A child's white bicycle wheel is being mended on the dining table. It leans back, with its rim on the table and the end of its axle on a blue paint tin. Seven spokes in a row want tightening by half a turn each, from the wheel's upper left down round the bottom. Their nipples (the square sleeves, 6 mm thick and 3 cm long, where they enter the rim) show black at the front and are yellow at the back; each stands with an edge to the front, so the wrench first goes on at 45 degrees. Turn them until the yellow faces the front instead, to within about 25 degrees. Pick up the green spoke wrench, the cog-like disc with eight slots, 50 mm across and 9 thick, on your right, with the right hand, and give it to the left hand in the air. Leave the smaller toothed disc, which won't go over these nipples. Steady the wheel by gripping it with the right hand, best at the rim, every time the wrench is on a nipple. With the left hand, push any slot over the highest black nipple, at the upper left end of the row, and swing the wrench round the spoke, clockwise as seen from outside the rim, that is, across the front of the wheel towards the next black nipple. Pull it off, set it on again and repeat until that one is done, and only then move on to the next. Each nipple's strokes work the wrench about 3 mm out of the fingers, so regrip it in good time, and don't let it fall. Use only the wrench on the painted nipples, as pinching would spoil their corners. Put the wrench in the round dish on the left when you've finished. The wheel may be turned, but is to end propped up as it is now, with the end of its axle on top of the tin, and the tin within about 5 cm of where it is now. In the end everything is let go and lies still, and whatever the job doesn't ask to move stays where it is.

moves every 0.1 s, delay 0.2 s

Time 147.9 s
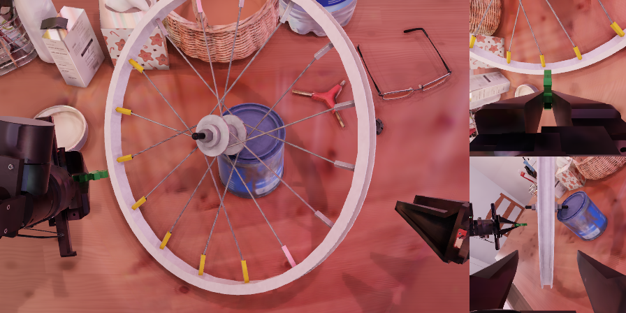C561 R544652321419526553447428454060 L443673343509580559509558419009

L487498521503501502491
L482499526503501503491
L476501531504500504491
L486500521503501502491
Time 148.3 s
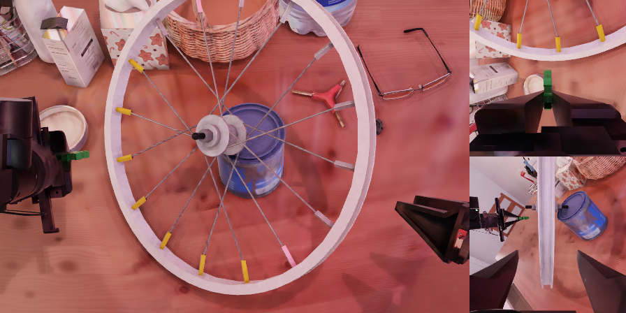C561 R544652321419526553447428454060 L435674352505580560507560420009

L487500522503502502491
L484502527503502502491
L477504532504500503491
L486501521503501502491
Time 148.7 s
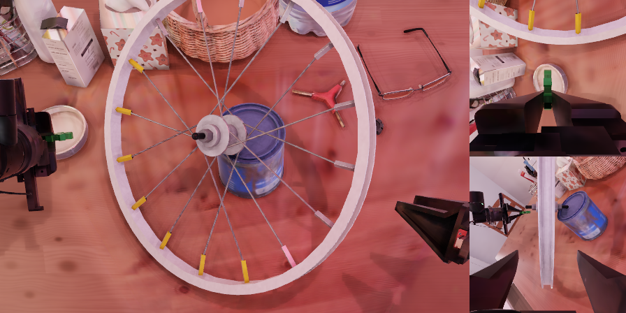C561 R544652321419526553447428454060 L428676360502579562505562421009

L490504520503501502491
L491508522503501502491
L489511523503501502491
L490508520503501501491
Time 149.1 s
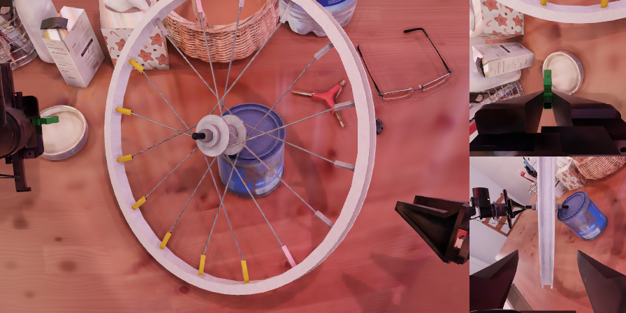C561 R544652321419526553447428454060 L422678369498577563504563423009

L494502514503501501491
L499504510
L502506508
L502508508
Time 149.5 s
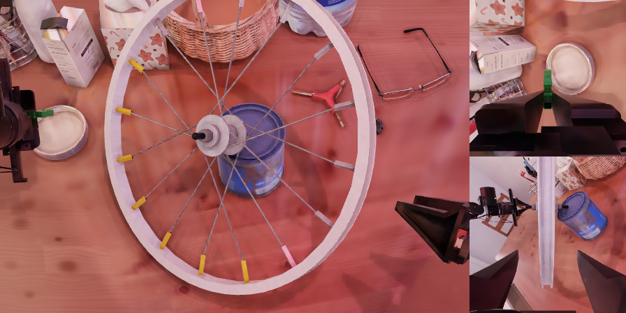C561 R544652321419526553447428454060 L418682374496577564503564423009

L502507507
L502506507
L502506506
L502506506
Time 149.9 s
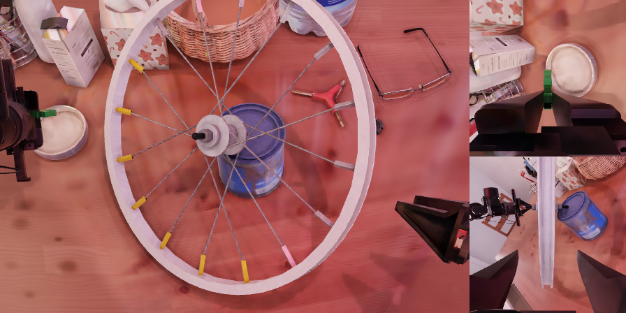C561 R544652321419526553447428454060 L418685376496576564503565424009

L502504506
L502502504
L502500503
L502499503
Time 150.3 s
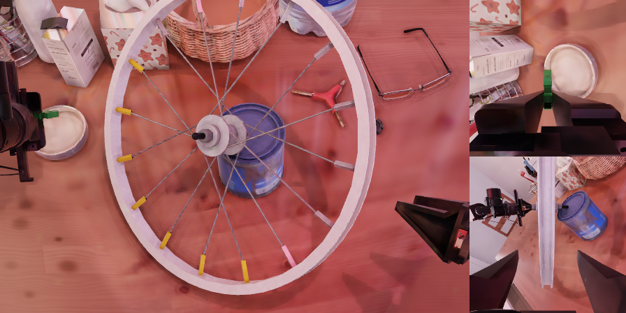C561 R544652321419526553447428454060 L418687377496576564503564424009

L502500503
L502500503
L502500502
hold
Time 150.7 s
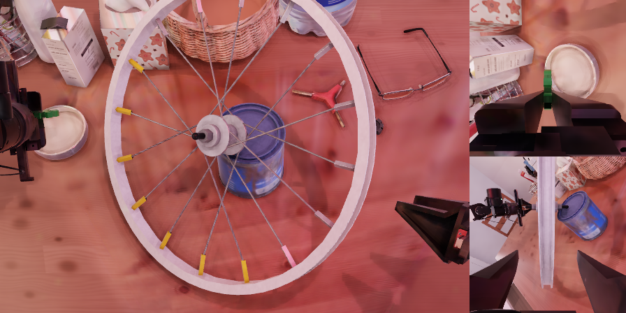C561 R544652321419526553447428454060 L418687377496576565502565424009

hold
hold
hold
hold
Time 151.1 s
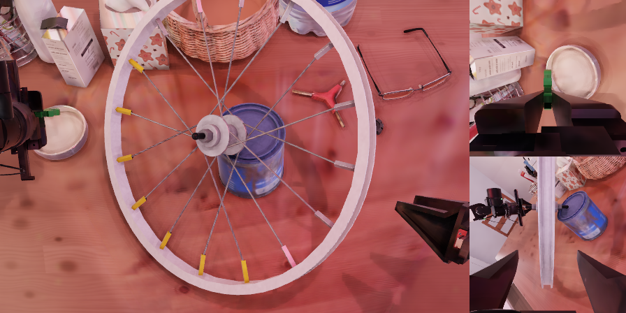C561 R544652321419526553447428454060 L418687377497576565502565424009

L500510504
L501519506
L501521507
L501517505
L500512504
L500510502
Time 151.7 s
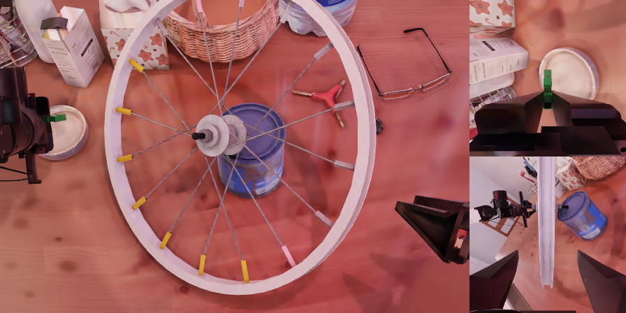C561 R544652321419526553447428454060 L418694379497576565502565424009

L500508501
L499506501
L499506501
L499507500
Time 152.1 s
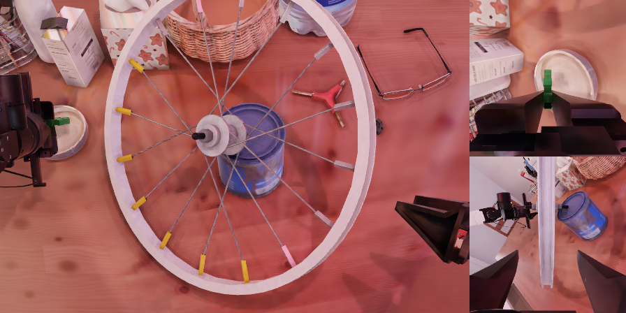C561 R544652321419526553447428454060 L419697380497576565502565424009

L499508500
L499507500
L499503500
hold
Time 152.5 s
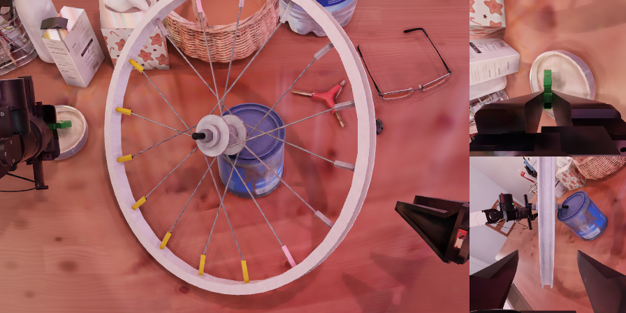C561 R544652321419526553447428454060 L419700380497576565502565424009

hold
hold
L499500500500500500521
L499500500500500500521
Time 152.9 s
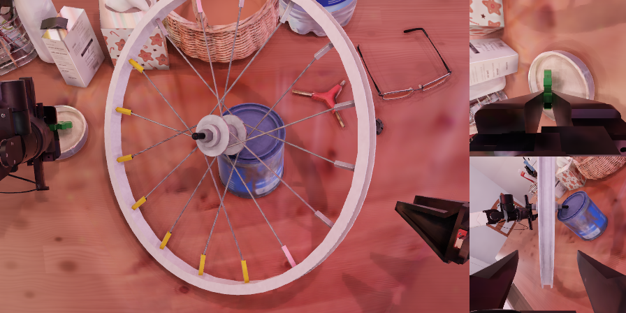C561 R544652321419526553447428454060 L419700380497576565502565424009

L499500500500500500517
hold
hold
hold
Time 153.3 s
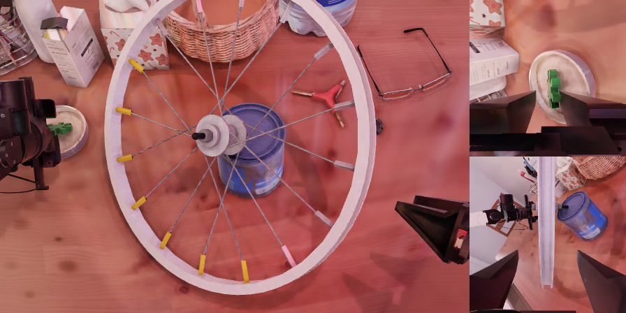C561 R544652321419526553447428454060 L419700380497575566502566425029

hold
L500490492
L500480484
L500467478
L501461476
L501462475
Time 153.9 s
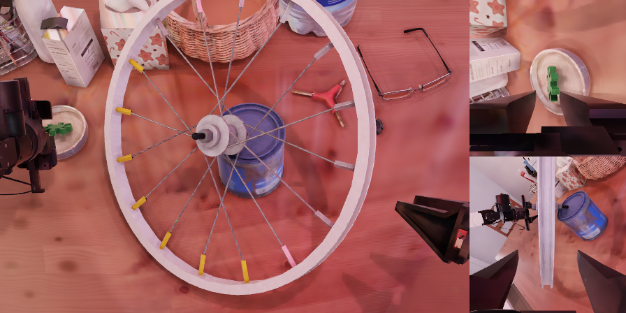C561 R544652321419526553447428454060 L418695377497575566502566425029

L501465476
L501471479
L501476482
L501487490
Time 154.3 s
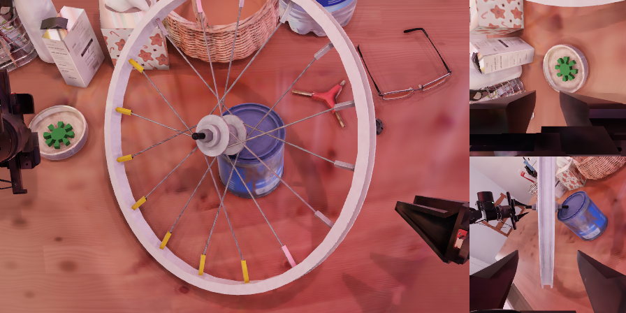C561 R544652321419526553447428454060 L419680369497575567502567425029

L501495495
L501501498
hold
hold
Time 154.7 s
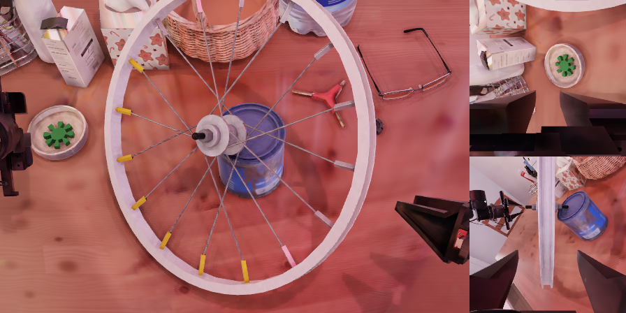C561 R544652321419526553447428454060 L419676366497575566502566425029

hold
hold
hold
hold
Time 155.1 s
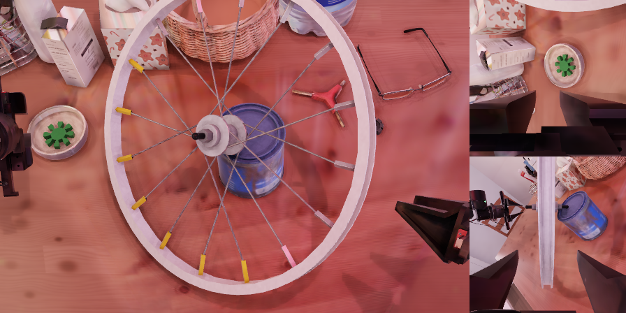C561 R544652321419526553447428454060 L419676366497575566502566425029

hold
hold
hold
hold
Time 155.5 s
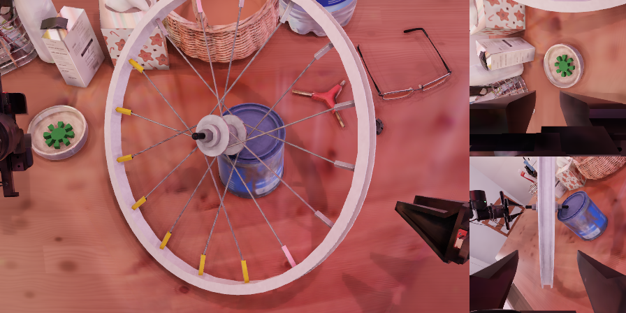C561 R544652321419526553447428454060 L419676365497575566502566425029

hold
hold
hold
hold
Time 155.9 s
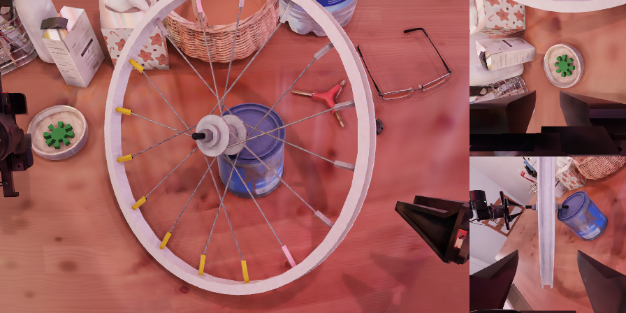C561 R544652321419526553447428454060 L419676365497575566502566425029

done
